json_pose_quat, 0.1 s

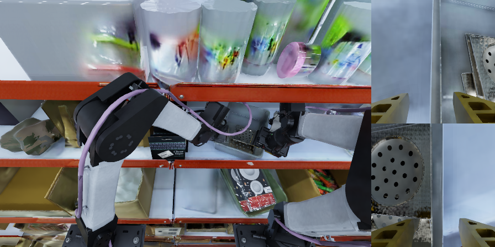R 287 -269 362, 42 6 -90, -38 -89 -24, 41. L 360 -115 361, 61 -42 -67, -37 -90 22, 40. Camera -96 22 874, 70 -2 -72, 0 -100 2
{"right": {"position": [0.287, -0.269, 0.362], "rotation": [0.078, -0.952, 0.216, -0.204], "gripper": 0.041}, "left": {"position": [0.360, -0.115, 0.361], "rotation": [0.177, 0.905, -0.134, 0.364], "gripper": 0.040}}

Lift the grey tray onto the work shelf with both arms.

{"right": {"position": [0.305, -0.281, 0.386], "rotation": [0.040, -0.911, 0.237, -0.334], "gripper": 0.042}, "left": {"position": [0.377, -0.116, 0.396], "rotation": [0.180, 0.866, -0.083, 0.459], "gripper": 0.042}}
